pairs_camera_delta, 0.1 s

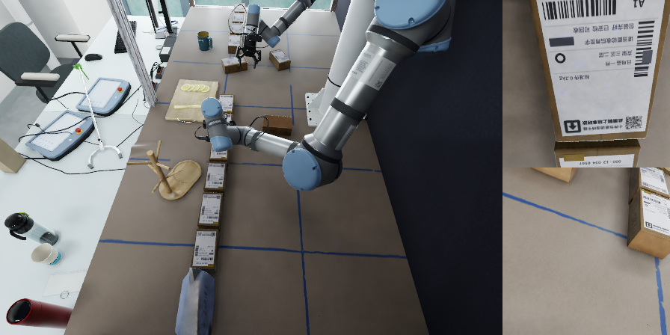R -24 -593 1524, -13 94 30, -95 -3 -31, 88. L -145 -186 1248, 1 11 99, -100 -4 1, 87. Camera 1003, 1 -57 -82

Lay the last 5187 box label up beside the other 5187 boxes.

R: position x=+58 y=-76 z=+4 rotation rx=+4.6 ry=-7.8 rz=-0.5 | L: position x=+0 y=+0 z=+0 grip=+1
